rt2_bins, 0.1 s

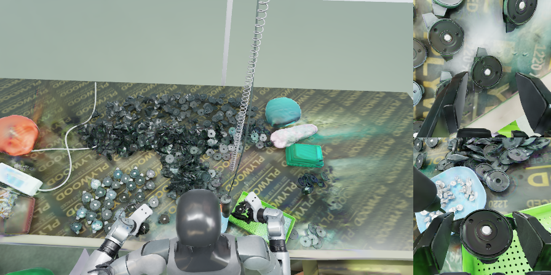R 206 -143 78, 40 74 -54, 72 -62 -31, 61. L 153 245 51, 27 -23 -93, -69 -73 -2, 49. Camera -143 1 1114, 57 -2 -82, -2 -100 1

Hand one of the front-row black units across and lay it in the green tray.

0 128 128 128 128 128 128 194 128 128 128 128 128 128 102
